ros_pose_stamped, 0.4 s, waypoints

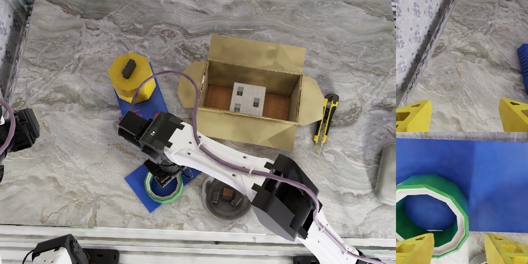R 221 84 64, 0 0 -100, 67 -74 0, 44. L 255 392 266, 65 23 -72, 33 -94 -1, 57. Camera -3 -5 935, 35 3 -94, 4 -100 -2
right_pose: {position: {x: 0.2210, y: 0.0838, z: 0.0635}, orientation: {x: -0.934, y: -0.358, z: 0.001, w: 0.002}}
right_gripper: {position: 0.0435}
left_pose: {position: {x: 0.2552, y: 0.3917, z: 0.2658}, orientation: {x: -0.915, y: -0.156, z: -0.367, w: 0.065}}
left_gripper: {position: 0.0566}

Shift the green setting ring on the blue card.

right_pose: {position: {x: 0.2251, y: 0.0859, z: 0.0475}, orientation: {x: -0.925, y: -0.379, z: -0.004, w: 0.003}}
right_gripper: {position: 0.0429}
left_pose: {position: {x: 0.2551, y: 0.3916, z: 0.2657}, orientation: {x: -0.915, y: -0.157, z: -0.366, w: 0.065}}
left_gripper: {position: 0.0580}
